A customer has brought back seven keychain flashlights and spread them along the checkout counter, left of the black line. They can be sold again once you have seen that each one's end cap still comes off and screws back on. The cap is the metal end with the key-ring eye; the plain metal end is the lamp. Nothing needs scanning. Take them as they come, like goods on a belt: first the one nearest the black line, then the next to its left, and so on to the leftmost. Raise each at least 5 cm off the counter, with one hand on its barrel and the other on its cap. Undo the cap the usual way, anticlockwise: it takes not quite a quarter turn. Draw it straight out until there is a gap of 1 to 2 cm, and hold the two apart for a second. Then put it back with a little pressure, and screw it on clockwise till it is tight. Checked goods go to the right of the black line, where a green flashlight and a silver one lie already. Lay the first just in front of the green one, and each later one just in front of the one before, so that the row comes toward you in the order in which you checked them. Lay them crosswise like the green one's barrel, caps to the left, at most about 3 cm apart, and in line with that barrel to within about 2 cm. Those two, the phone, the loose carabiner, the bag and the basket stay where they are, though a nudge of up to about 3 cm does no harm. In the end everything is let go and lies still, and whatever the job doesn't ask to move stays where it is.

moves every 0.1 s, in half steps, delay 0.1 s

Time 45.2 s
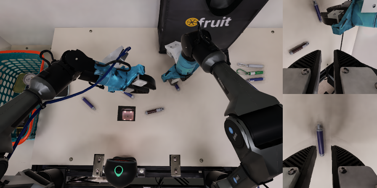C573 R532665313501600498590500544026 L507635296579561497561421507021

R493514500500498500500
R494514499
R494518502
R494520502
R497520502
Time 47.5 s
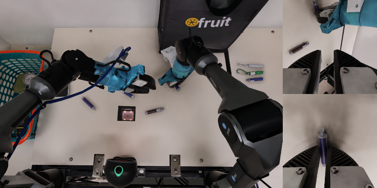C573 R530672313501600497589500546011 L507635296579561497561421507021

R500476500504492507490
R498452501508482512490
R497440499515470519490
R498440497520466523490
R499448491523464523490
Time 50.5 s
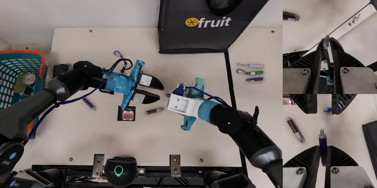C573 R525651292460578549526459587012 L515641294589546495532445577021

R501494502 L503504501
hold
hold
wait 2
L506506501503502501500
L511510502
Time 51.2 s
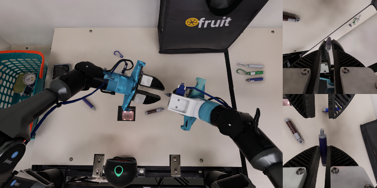C573 R525650293460577550528458586012 L516641294589546495532446578021

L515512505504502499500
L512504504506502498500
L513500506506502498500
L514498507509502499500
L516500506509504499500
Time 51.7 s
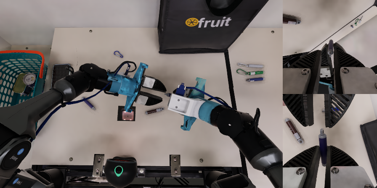C573 R525650293460577550528458586012 L518644294588546494533447578021

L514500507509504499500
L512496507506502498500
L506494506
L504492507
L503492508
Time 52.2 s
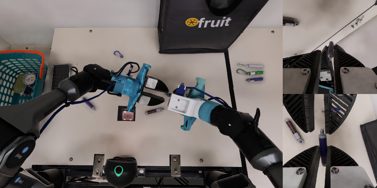C573 R525650293460577550528458586012 L519646294588547494534446577021

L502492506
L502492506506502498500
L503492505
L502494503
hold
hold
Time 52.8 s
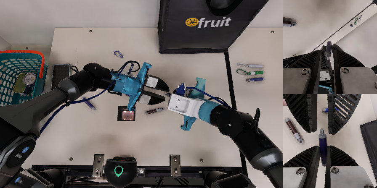C573 R525650293460577550528458586012 L520645295589546495534444575021

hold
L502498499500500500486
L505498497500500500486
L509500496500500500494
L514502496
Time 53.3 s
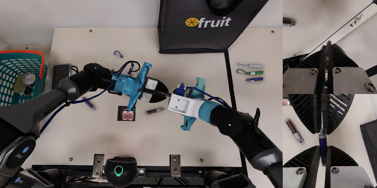C573 R525650293460577550528458586012 L520645295589546495534443575006

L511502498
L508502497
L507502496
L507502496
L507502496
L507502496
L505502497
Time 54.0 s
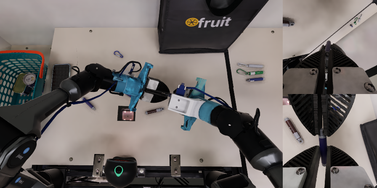C573 R526650293461577550528458586012 L521645295589546495534443575005

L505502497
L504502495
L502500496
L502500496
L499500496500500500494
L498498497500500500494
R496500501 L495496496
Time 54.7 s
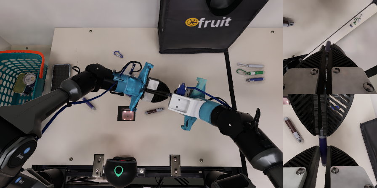C573 R526651293461577550529458586012 L521645295589546496533443575003

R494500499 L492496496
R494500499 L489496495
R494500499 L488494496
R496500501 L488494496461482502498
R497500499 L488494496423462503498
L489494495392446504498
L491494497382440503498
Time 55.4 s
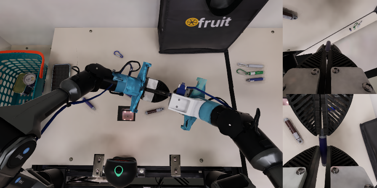C573 R526650293461577551529458586012 L521645295588546496524462589003

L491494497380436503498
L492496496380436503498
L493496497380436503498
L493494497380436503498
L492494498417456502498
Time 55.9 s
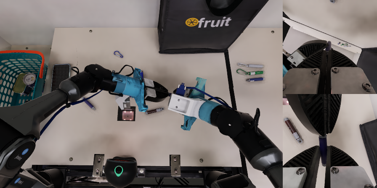C573 R526650293461577551527457586012 L520645295588547498481540589002

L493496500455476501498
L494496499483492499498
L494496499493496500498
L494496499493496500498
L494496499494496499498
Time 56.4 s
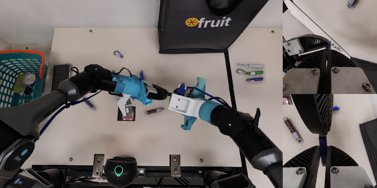C573 R526650293461577551528457586012 L520645295588548498469560573002

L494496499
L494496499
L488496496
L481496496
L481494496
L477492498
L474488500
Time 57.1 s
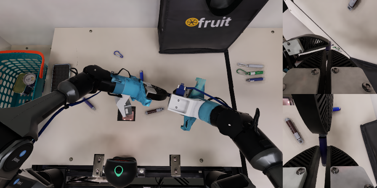C573 R525650293460577550527458586012 L519645294588548499468561572002

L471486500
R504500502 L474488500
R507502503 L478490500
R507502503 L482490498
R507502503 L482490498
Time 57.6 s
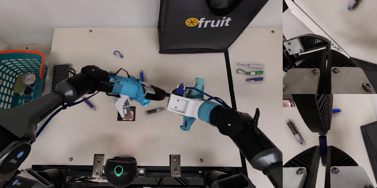C573 R525650293460577550527458587012 L518645294588547499468561572002

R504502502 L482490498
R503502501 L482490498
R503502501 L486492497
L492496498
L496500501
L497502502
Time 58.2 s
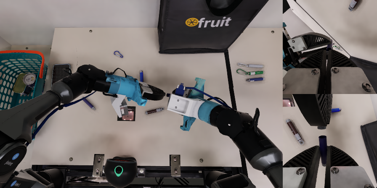C573 R525650293460577550527458587012 L517643293588547498468562572002

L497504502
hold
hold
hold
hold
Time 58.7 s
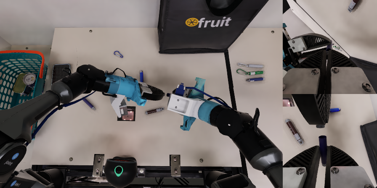C573 R525650293460577550527458586012 L516643294588547498468562571002

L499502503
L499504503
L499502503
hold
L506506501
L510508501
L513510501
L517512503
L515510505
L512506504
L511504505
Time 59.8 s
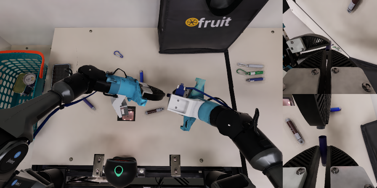C573 R525651292460577550527458587012 L517645293588547498468563571002

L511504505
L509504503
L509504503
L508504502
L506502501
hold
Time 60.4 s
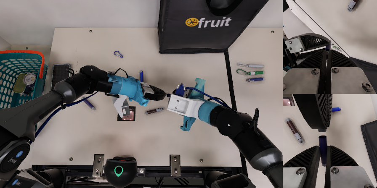C573 R525651292460577550527458587012 L518645294588547499468562571002

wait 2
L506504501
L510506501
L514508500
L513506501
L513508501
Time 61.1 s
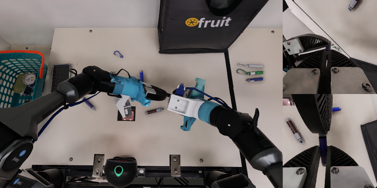C573 R526651293461577550527458586012 L520646294588547499468562572002

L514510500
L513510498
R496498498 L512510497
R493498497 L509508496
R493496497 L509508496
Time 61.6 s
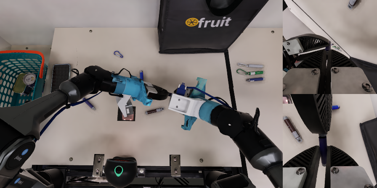C573 R526651293462577551528457586012 L520646295588547499468562572002

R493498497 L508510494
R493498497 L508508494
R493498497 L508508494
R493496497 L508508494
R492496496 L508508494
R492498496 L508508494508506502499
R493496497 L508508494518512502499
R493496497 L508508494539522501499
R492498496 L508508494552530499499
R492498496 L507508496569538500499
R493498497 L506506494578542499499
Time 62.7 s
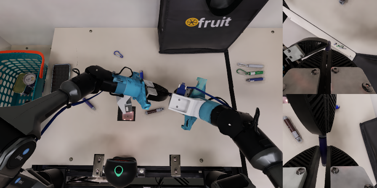C573 R526651293461577551528457586012 L521646295589546499481539590002

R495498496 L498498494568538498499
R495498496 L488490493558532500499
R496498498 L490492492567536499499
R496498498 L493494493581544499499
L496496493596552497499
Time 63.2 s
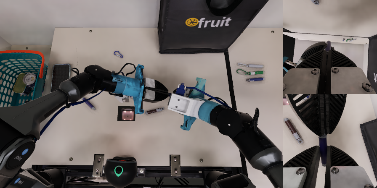C573 R526651293461577550528458586012 L520645295589546498503499600002

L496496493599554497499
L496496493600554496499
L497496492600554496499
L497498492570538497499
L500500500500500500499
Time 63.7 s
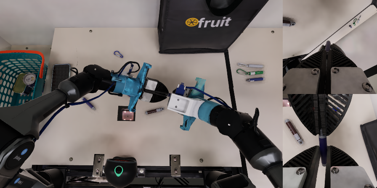C573 R525650293460577550528458586012 L520645295589546497534440573002

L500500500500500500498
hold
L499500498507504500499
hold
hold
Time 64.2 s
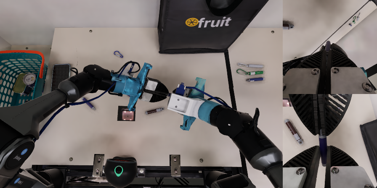C573 R525650293460577550528458586012 L520644295589546497534438571002

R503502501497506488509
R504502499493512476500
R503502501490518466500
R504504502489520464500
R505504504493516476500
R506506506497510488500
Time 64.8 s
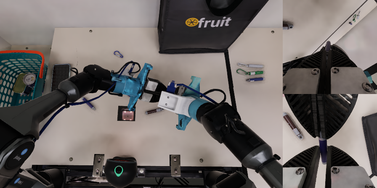C573 R526650292481586548527457586013 L521644294589545496535436569002

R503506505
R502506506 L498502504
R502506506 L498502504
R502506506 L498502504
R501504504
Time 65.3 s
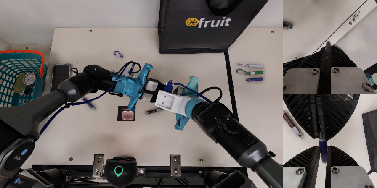C573 R526650292483586548527457586012 L521644295589545496535436569002

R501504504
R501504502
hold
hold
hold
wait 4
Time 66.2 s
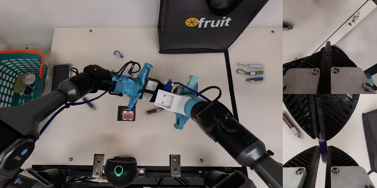C573 R526650293483586548528457586012 L521645295589546497535437569002

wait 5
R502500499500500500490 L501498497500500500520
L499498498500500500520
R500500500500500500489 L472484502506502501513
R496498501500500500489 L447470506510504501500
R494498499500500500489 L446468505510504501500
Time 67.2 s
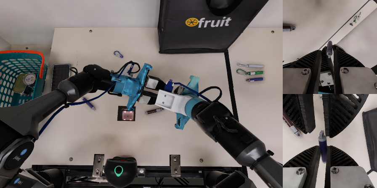C573 R527651293484586548527457586012 L518644295588547496537436568020

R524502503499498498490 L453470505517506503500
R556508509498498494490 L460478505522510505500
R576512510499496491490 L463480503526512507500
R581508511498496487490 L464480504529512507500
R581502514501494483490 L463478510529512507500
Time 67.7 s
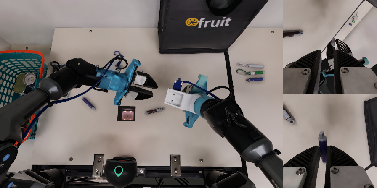C573 R538653294489588546525458587012 L508640297586551498544429555020

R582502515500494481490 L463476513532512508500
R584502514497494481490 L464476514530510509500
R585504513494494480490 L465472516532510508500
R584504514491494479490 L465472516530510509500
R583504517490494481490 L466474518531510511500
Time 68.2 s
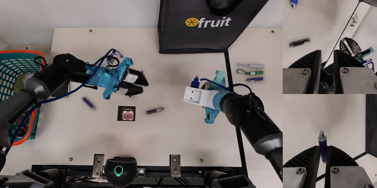C573 R555654297499590544517456588012 L501638299582557501552424540020

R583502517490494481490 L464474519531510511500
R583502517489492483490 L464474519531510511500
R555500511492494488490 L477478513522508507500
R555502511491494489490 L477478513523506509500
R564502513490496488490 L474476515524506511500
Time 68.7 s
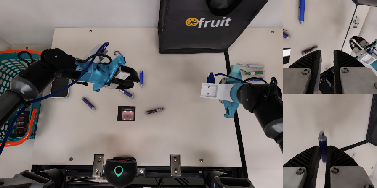C573 R572655301508592538509461592012 L494636302577563506561424522020

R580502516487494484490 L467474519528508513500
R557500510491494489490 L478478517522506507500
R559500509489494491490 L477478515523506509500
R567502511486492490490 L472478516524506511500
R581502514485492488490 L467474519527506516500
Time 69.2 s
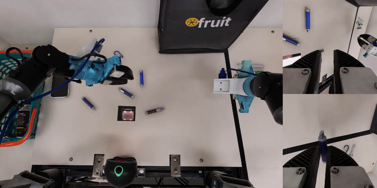C573 R584656303513594532504467594012 L489634305573568511567427510020

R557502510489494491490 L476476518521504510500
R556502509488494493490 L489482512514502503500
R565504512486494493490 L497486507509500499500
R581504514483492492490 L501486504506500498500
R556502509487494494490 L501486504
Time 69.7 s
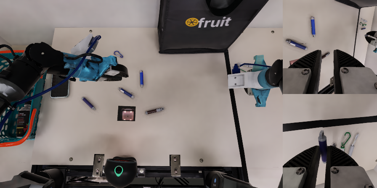C573 R598657306518595525499475597012 L485633306569571514572430501020

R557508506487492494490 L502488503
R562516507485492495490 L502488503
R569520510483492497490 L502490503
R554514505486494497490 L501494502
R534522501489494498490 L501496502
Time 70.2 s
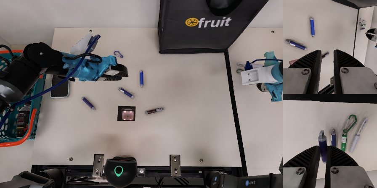C573 R612660309520596518495483598012 L485632306569571515572430500020

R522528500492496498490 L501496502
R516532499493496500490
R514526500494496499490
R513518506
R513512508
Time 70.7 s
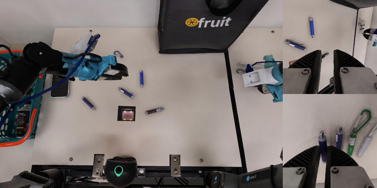C573 R616667308520597511493490599012 L485631306569570515571430500020

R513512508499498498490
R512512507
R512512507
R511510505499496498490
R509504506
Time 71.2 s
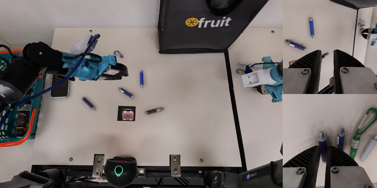C573 R617670308520598510492491599012 L485631307569570515571430500020

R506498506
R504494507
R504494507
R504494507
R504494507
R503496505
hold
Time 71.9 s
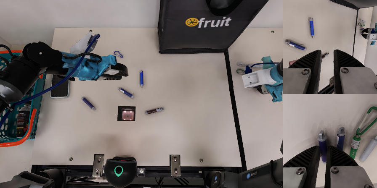C573 R618671309520597510491492599012 L485631307569570515571430500020

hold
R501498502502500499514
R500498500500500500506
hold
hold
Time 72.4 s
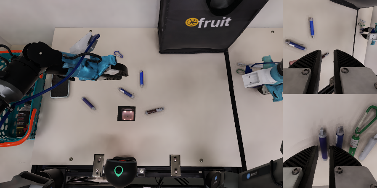C573 R618670309520597511490491599019 L485631307569570515571430500020

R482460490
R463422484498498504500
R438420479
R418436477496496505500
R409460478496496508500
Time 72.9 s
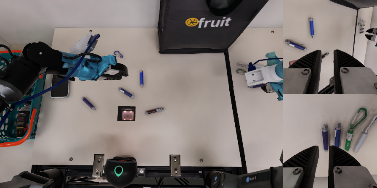C573 R614660308521597512489491599018 L485631307569570515571430500020

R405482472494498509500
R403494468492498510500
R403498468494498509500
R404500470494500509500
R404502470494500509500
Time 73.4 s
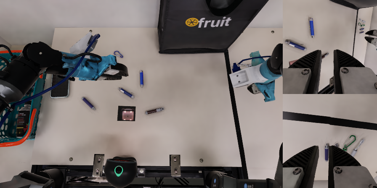C573 R597656305518598510484493598018 L485631307569570515571430500020

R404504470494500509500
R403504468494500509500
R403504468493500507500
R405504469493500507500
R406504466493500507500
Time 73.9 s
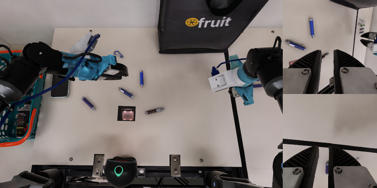C573 R577656301514599508482494598018 L485631307569570515571430500020

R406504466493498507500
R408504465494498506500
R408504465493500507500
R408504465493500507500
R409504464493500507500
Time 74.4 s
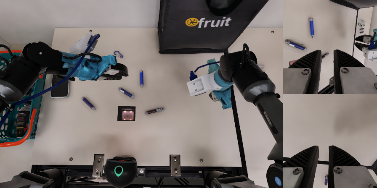C573 R560657298511599507479495598018 L485631307569570515571430500020

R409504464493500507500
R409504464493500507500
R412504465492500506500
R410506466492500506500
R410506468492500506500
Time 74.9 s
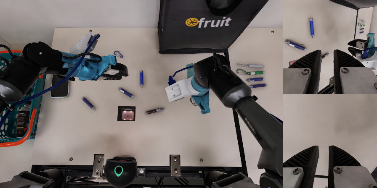C573 R541657293507600506476496597018 L485631307569570515571430500020

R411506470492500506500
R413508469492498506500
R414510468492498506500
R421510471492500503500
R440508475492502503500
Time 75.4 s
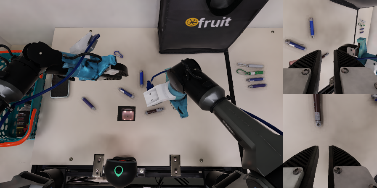C573 R525658290503600504473497596018 L485631307569570515571430500020

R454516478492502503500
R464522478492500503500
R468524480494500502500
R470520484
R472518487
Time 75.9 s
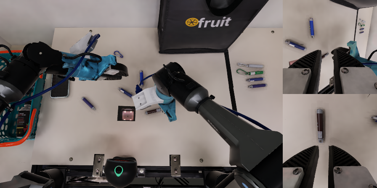C573 R517661287503600501472500596018 L485631307569570515571430500020

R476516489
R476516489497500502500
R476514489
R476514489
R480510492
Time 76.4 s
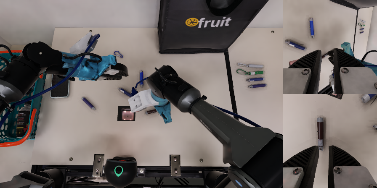C573 R514663286503600500471501596018 L485631307569570515571430500020

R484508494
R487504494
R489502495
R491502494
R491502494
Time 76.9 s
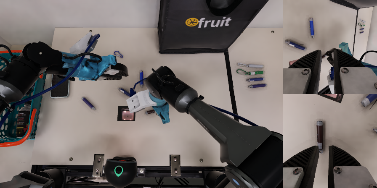C573 R513664286503600500471501596018 L485631307569570515571430500020

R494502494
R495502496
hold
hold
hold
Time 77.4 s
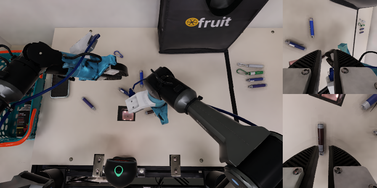C573 R512664285502600499472501596018 L485631307569570515571430500020

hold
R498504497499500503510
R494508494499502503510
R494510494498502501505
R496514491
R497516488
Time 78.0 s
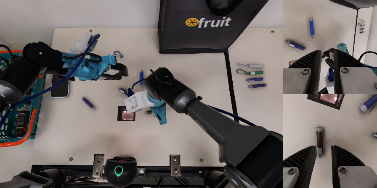C573 R510665285500600500473500596026 L485631307569570515571430500020

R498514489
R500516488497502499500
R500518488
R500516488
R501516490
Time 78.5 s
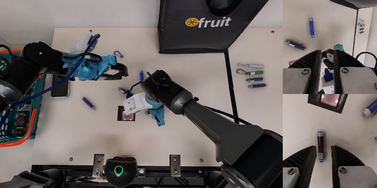C573 R509667284500600499473501596026 L485631307569570515571430500020

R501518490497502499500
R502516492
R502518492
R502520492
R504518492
